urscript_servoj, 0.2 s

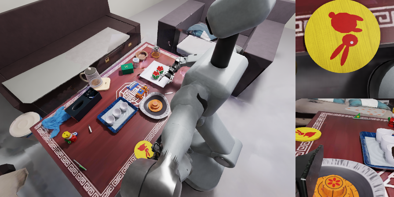R joints -54 36 -7 85 45 31 -71, 319 -92 213, -3 99 -10, 99 5 13, 67. L joints 32 22 107 -133 -52 -35 -33, 47 374 138, 50 1 -87, 0 -100 -1, 100. Camera -49 535 1035, 36 -43 -83, -76 -65 0
servoj([-0.9381, 0.6290, -0.1195, 1.4870, 0.7899, 0.5363, -1.2459]) # right
rq_move(84) # right
servoj([0.5515, 0.3769, 1.8679, -2.3153, -0.9059, -0.6037, -0.5681]) # left
rq_move(2) # left

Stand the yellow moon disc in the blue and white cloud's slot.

rq_move(82) # right
servoj([0.5523, 0.3637, 1.8793, -2.2839, -0.9394, -0.6618, -0.5163]) # left
rq_move(0) # left
